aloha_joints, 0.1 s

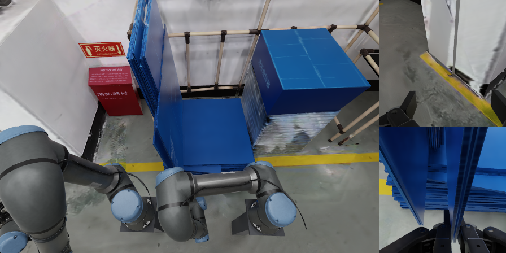R joints 12 -165 -120 1 44 100, 241 116 347, 73 -2 -68, 6 -99 10, 9. L joints 39 -102 -142 -4 34 65, 16 843 780, 52 68 -52, 79 -61 -1, 88. Camera -136 37 1665, 54 3 -84, 3 -100 -2
[0.682, -1.786, -2.479, -0.075, 0.593, 1.129, 1.00, 0.207, -2.877, -2.090, 0.014, 0.774, 1.753, 0.10]

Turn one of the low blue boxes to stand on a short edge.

[0.682, -1.786, -2.479, -0.075, 0.593, 1.129, 1.00, 0.231, -2.755, -2.163, -0.031, 0.832, 1.769, 0.00]
